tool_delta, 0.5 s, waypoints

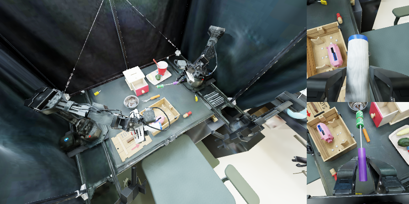R 162 609 534, -61 79 -9, -11 3 99, 17. L -26 577 195, 56 82 15, 26 -1 -96, 39. Camera 837, 0 85 52, 100 0 0

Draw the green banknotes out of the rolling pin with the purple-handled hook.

R512563542493493504484 L500500500500500500461
